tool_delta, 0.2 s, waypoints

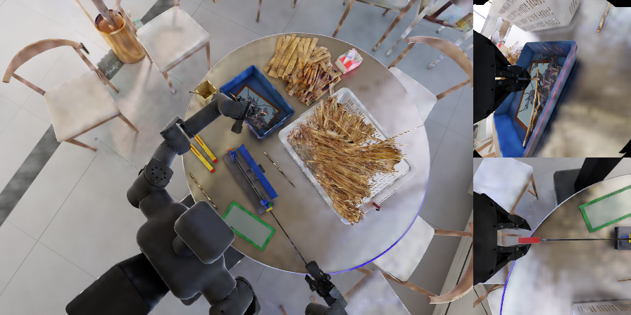R 354 1341 -278, -7 99 10, 84 0 55, 37. L 112 1370 546, 43 85 32, -83 23 52, 4. Camera 1450, 0 98 20, 100 0 0

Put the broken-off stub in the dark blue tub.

R500500500500500500501 L527508512497508502496
